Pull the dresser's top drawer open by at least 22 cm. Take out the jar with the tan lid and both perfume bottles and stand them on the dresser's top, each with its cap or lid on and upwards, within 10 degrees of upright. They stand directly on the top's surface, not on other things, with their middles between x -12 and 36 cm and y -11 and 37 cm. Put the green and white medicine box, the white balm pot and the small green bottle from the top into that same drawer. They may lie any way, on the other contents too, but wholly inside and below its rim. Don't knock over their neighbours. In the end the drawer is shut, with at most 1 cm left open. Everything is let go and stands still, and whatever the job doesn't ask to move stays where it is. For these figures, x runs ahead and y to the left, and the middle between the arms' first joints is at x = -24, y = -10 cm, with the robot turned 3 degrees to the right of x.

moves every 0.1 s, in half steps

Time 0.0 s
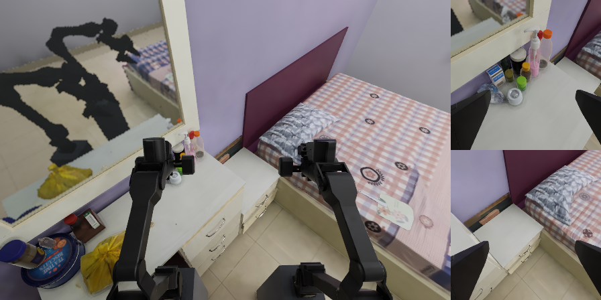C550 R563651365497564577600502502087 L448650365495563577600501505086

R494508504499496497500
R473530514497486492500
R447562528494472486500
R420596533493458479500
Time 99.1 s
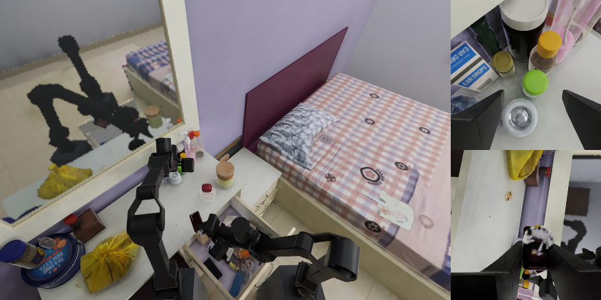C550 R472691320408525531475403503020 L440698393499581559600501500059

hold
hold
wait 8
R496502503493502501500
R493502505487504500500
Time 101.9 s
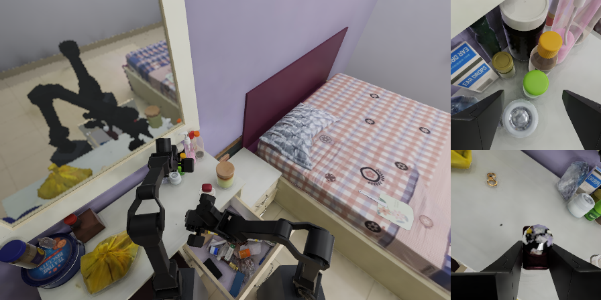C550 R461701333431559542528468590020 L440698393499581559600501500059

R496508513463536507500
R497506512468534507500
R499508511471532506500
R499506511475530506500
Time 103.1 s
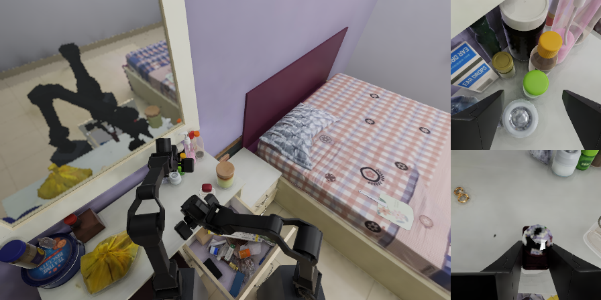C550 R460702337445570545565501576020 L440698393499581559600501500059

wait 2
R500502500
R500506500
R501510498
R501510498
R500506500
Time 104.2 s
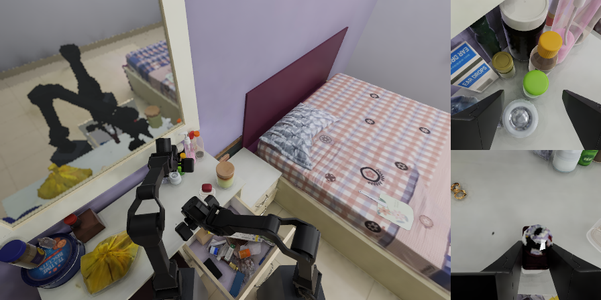C550 R460705337445570545565501576020 L440698393499581559600501500059

R500508500
R499506502
R500506500
R500504500
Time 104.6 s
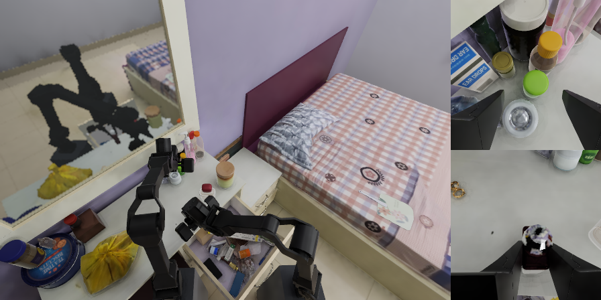C550 R460706337445570546565501576020 L440698393499581559600501500059

hold
R501502498500500500536
R501502498500500500536
R501502498500500500525
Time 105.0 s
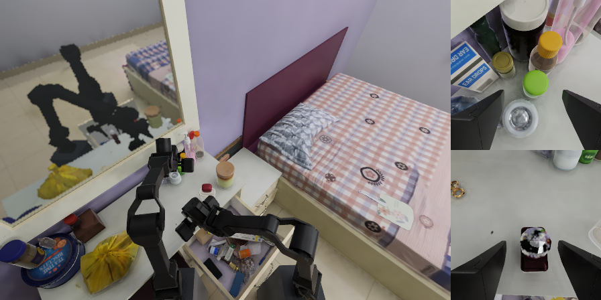C550 R460707337445570546565501576055 L440698393499581559600501500059

hold
hold
hold
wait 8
R509496495500496496500
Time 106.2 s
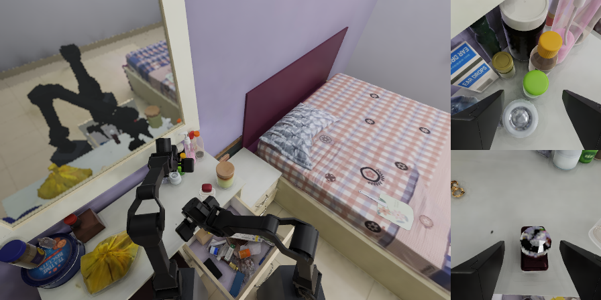C550 R461707337445570546565501576056 L440698393499581559600501500059

R534486476503484484500
R565478453506468474500
R586476437507458468500
R595478432507456468500
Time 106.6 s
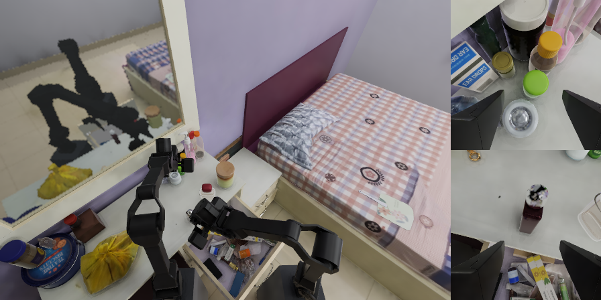C550 R474702328449578536546489588056 L440698393499581559600501500059

R586484441505462471500
R557492459502474481500
R525498481501488494500
R504498495
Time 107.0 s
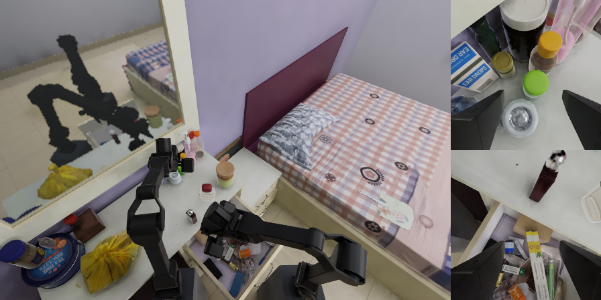C550 R484701321453583530530483594056 L440698393499581559600501500059

hold
hold
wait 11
R509504504499504497500
R537514520498510490500
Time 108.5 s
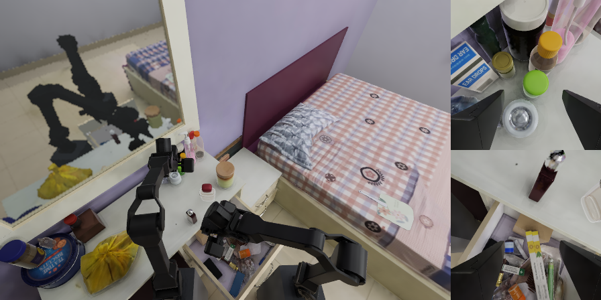C550 R485701321454583530531483594056 L440698393499581559600501500059

R577524539499518484500
R614532550498524477500
R644540547494530471500
R668544538489536468500
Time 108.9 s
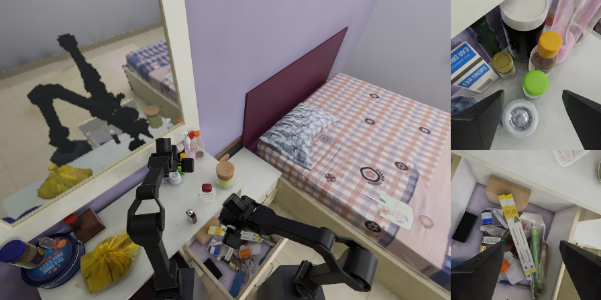C550 R509707330474591534545480587056 L440698393499581559600501500059

R681544520483538465500
R685544493479538465500
R679540469478538467500
R664534450476536471500
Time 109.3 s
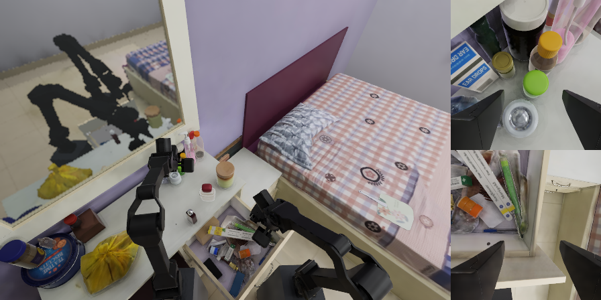C550 R545715328504597523562480575056 L440698393499581559600501500059

R641528437475534474500
R613524430474530481500
R587518431476524486500
R560512444482518491500
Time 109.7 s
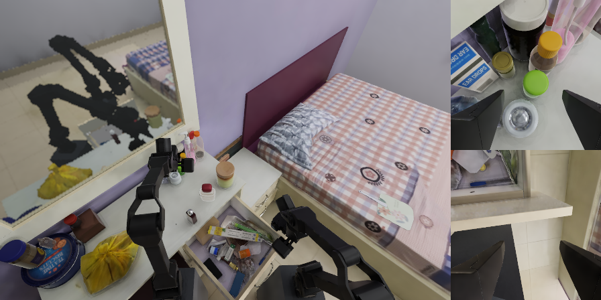C550 R566719314518598504574483565056 L440698393499581559600501500059

R534506465490510493500
R513502486
hold
hold
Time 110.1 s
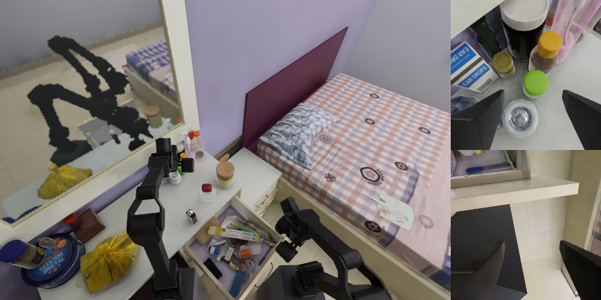C550 R569720311521598500575484564056 L440698393499581559600501500059

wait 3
R502510501502506505500
R505530503505518513500
R513554502507534523500
R517568502510544529500
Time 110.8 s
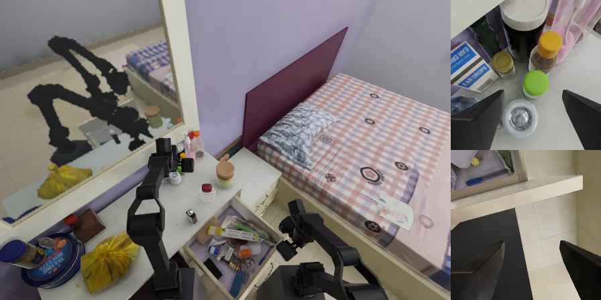C550 R570727312510599502586490549056 L440698393499581559600501500059

R520564501517546530500
R516552499517538526500
R510532498512524517500
R503512499505510507500
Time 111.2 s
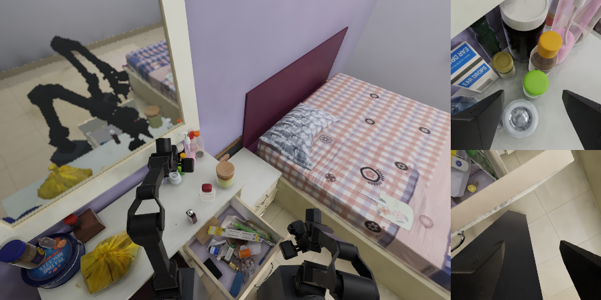C550 R573736312497599511596500528056 L440698393499581559600501500059

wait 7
L501504498
hold
L503506504500500500494
L505508507500500500494
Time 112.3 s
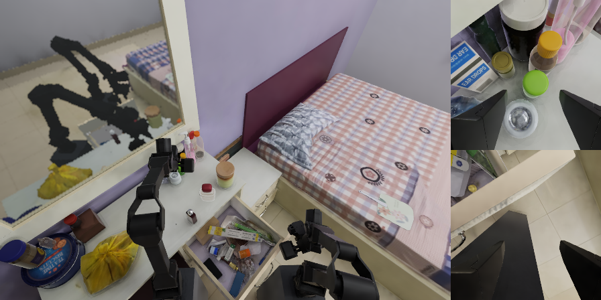C550 R573736312497599511596500528056 L440699393499581559600501500052

L508514511500500500491
L508518515500500500492
L505522518
L501524516
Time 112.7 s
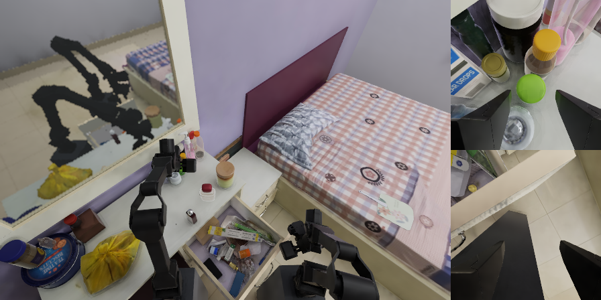C550 R573736312497599511596500528056 L442703396500581558600501499044

L502520514
L500518513
L498516513
L499514511
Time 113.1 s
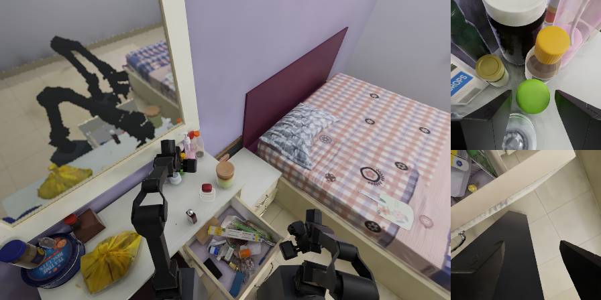C550 R573736312497599511596500528056 L442706398500581558600501499043

L500508509
L499508506
L498502504
hold
